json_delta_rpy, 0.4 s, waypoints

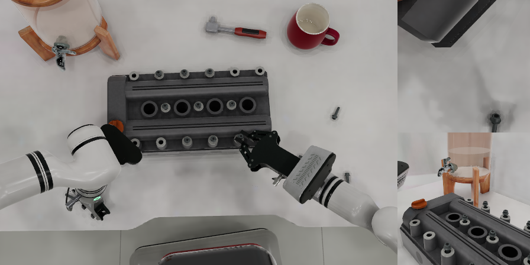R 309 -95 117, 61 63 -47, 72 -69 1, 12. L 200 247 37, -23 26 -94, -75 -66 0, 22. Camera 160 12 972, 20 -2 -98, -10 -99 0

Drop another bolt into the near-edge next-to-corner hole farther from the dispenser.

{"right": {"position": {"x": 0.2, "y": 0.2, "z": -2.2}, "rotation": {"roll": 0.1, "pitch": 0.1, "yaw": 0.0}, "grip": 0.00}, "left": {"position": {"x": 7.8, "y": -10.1, "z": -11.2}, "rotation": {"roll": -0.3, "pitch": 0.1, "yaw": 0.0}, "grip": 0.37}}
